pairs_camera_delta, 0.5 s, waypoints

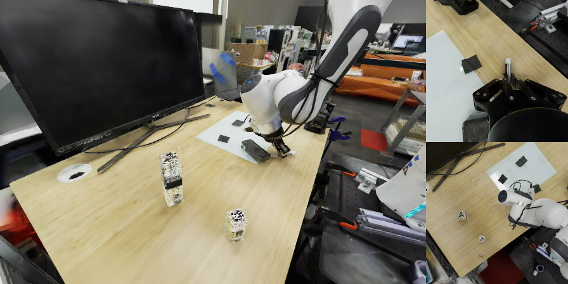R 279 46 691, 52 62 59, 25 55 -80, 17. Camera 424, 5 -83 -56

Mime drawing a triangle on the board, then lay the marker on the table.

position x=+5 y=-40 z=-14 rotation rx=-0.4 ry=+0.6 rz=+0.2 grip=-16
